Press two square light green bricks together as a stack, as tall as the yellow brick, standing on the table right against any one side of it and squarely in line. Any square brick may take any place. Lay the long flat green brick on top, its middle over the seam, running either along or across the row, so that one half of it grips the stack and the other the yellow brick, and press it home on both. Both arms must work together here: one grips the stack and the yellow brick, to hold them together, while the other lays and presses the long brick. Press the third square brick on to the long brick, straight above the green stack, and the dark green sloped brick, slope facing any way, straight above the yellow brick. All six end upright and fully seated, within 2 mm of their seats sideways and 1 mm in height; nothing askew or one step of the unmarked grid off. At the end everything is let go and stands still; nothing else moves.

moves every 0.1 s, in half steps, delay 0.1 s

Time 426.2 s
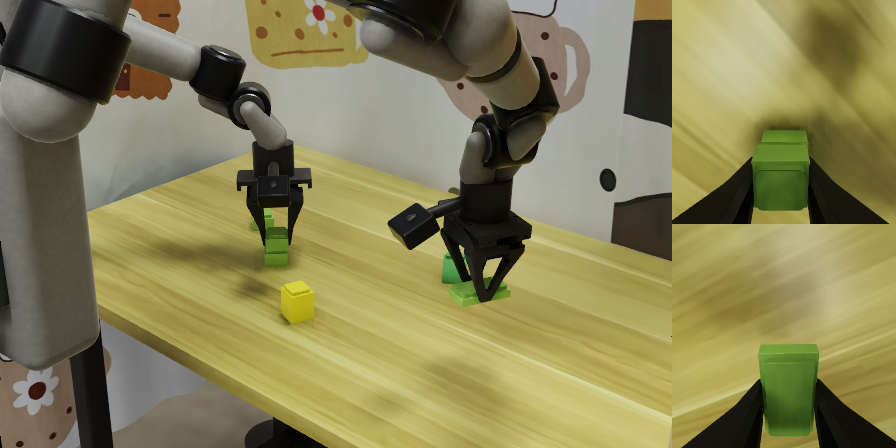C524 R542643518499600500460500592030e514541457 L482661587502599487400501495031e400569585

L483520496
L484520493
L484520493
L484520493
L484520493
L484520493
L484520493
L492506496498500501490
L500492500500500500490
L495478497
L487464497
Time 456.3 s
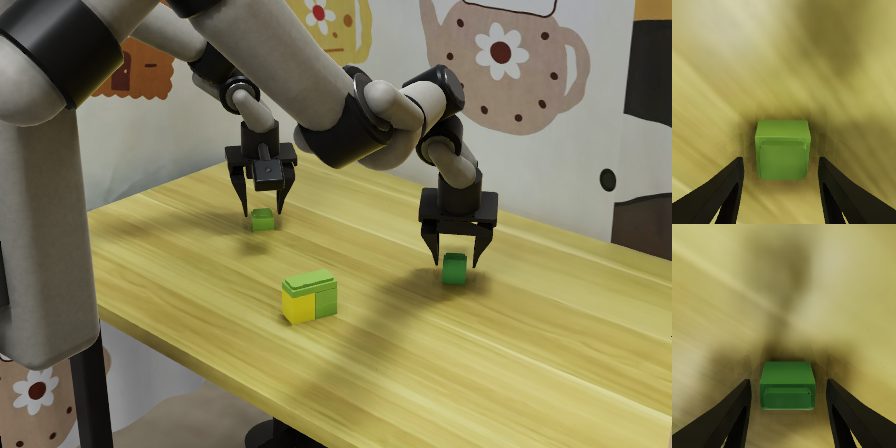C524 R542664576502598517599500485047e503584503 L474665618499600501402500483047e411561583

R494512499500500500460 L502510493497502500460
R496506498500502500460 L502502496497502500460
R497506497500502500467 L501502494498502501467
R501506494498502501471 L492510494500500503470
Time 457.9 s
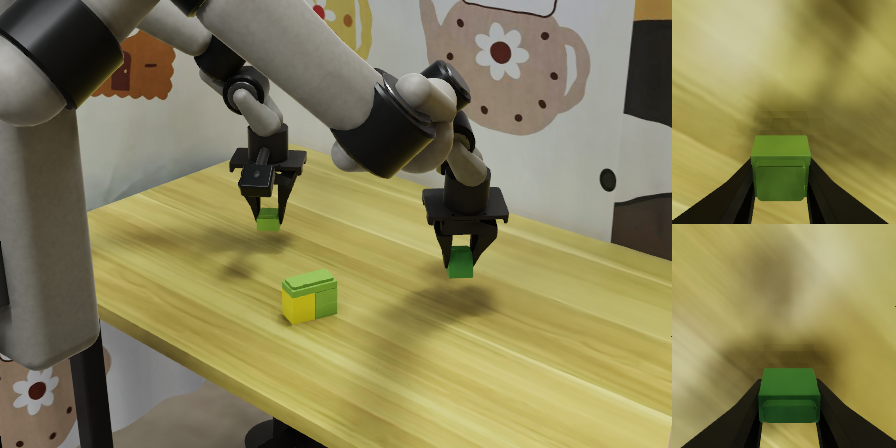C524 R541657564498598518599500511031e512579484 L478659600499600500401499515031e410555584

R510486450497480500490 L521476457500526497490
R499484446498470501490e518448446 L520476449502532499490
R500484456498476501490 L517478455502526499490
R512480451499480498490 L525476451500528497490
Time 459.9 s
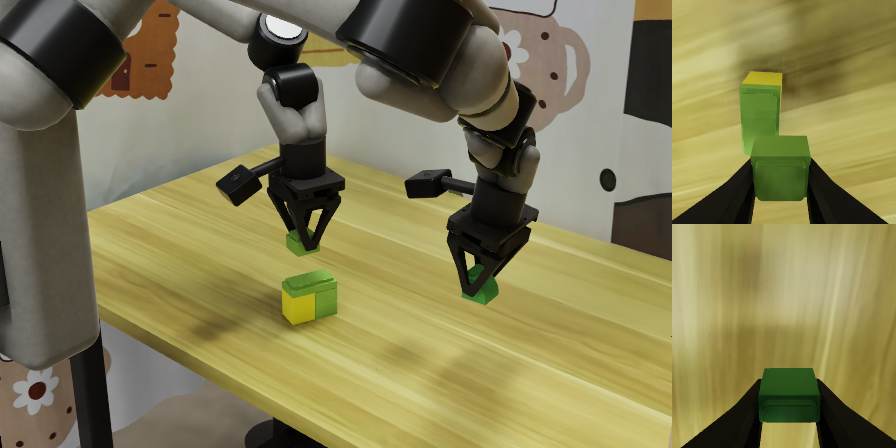C524 R542643522486598511558499581031e514547448 L492645553501600500452500588031e423548577

R499494480498492501490 L506500492502506499490
R498498488 L506504498
R499500493 L506508501
R499500496 L504512499
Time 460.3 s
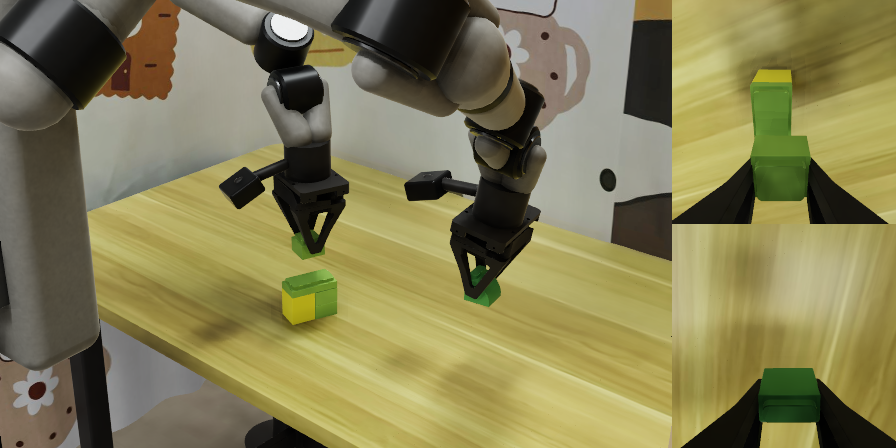C524 R542642520485598511554499584031e513545447 L494645552502600501455500589031e425548576

R498500494 L503512495
R498500494 L503510495
R499500496 L503510497
L503510497
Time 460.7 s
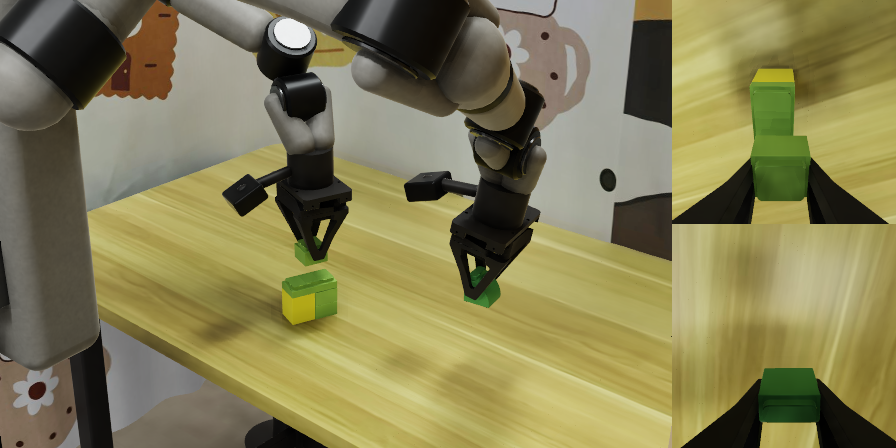C524 R542643519485598510554499584031e513545447 L494648552502600501455500589031e426550575

L500506497
L499500496
hold
hold
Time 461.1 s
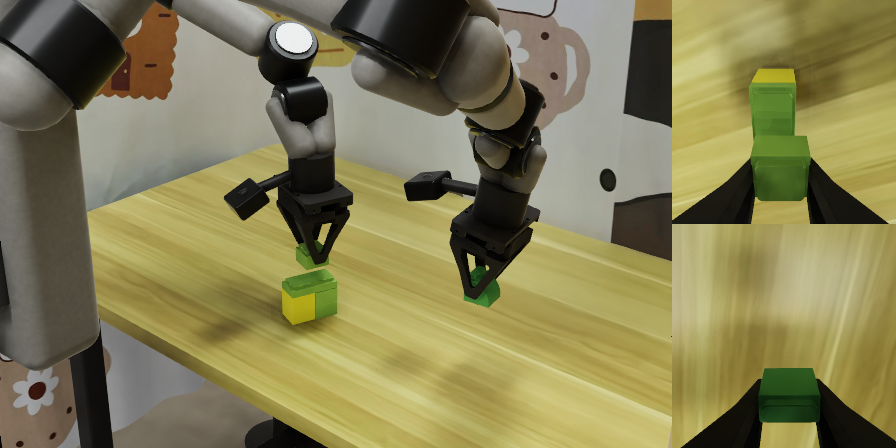C524 R542642519485598510554500584031e513545447 L495649552502600501455500589031e427551575

L504504499
L509508498
L510512497
L509512495
L507512496
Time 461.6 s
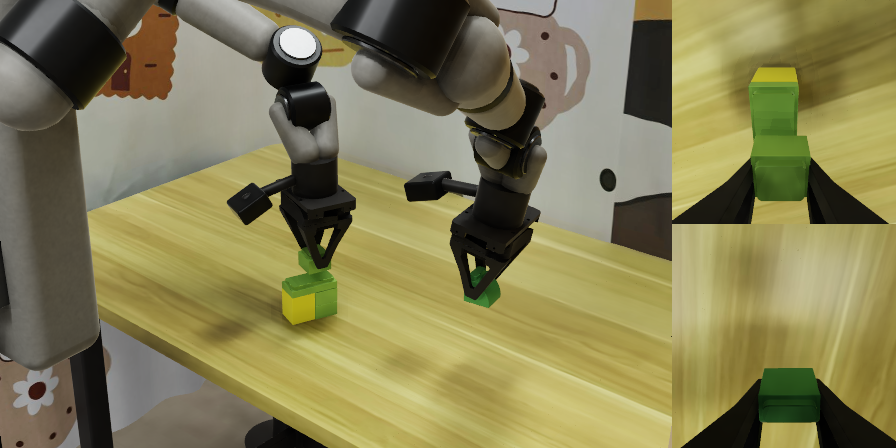C524 R542642519485598510554500584031e513545447 L496651552501600501455499589031e428552574

L507512496
L507508496
L505506496
L505502496
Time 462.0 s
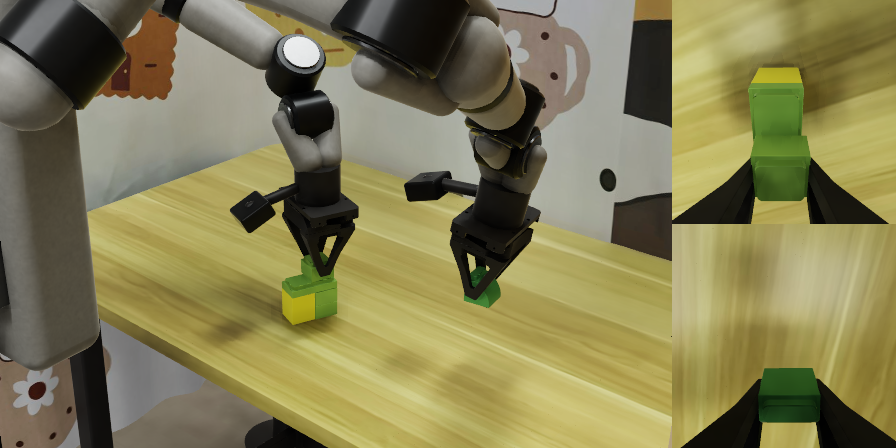C524 R542642519485598510554500584031e513545447 L496653552501600501455499590031e429554574

L504502499
L504504499
L502506499
L500508500
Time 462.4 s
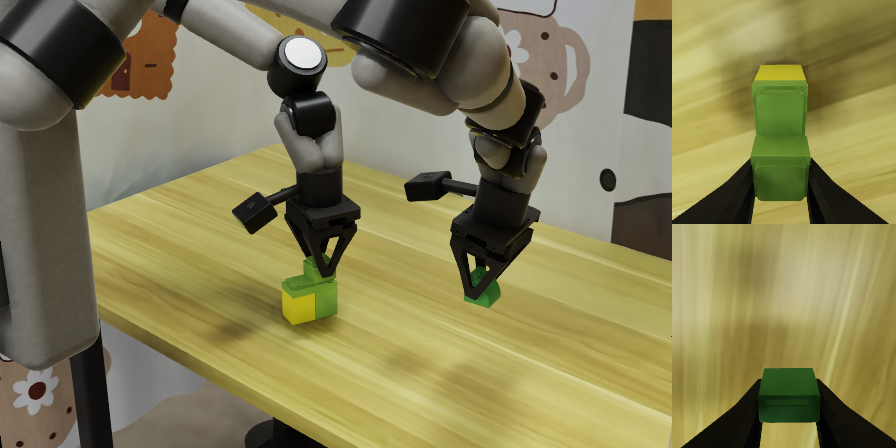C524 R542642519485598510554500584031e513545447 L497653552502600501456500590031e429555573

L499510498
L496510498
L494510499498500501490
L493510501498500504490
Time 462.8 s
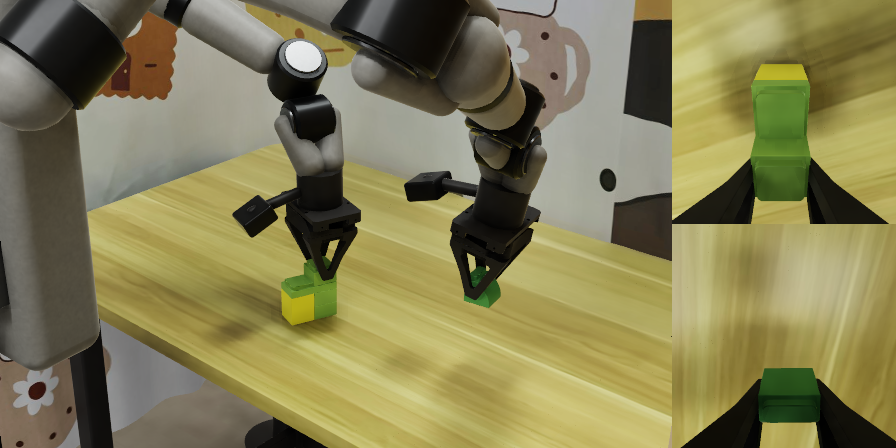C524 R542642519485598510554500584031e513545447 L497654552502600501456500590031e429555573

L491512502
L491510502
L492510499
L492510499
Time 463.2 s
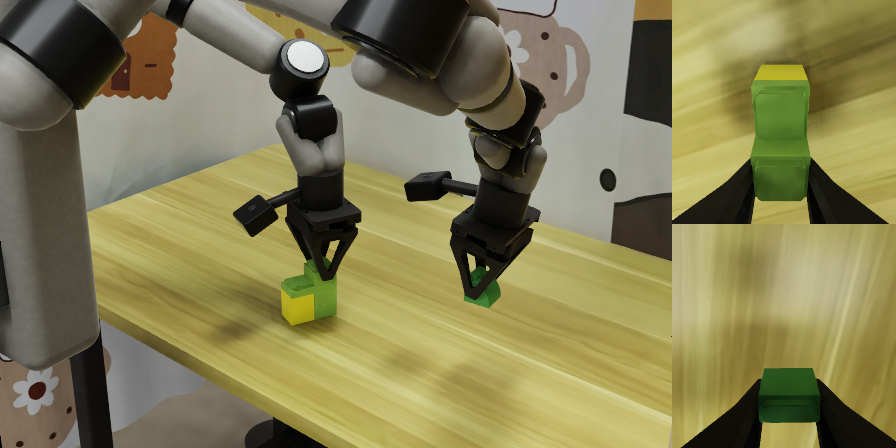C524 R542642519485598510554500584031e513545447 L497654552501600500456500590031e430555573

L492510499
L492510499
L492510499
L492510499
L492510499
L497504500501500502521
L500500500500500500521
R488500505499494498490 L500486500499500498519
R479500509500488500490 L500472500
R455498521500476500490 L492448512500494500507
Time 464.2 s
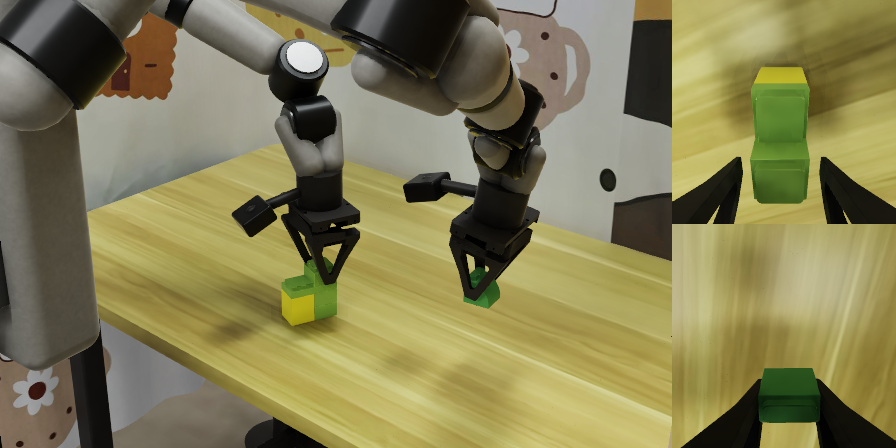C524 R541643519485598509552500585031e513545447 L497654551501600500457501590049e429555573

R439498532502468499490 L485432523502490499507
R452498527501476502490 L490452526504492499500
R458498524501480502490 L478472539504484499500
R458498522500476497490 L459478542500476500500
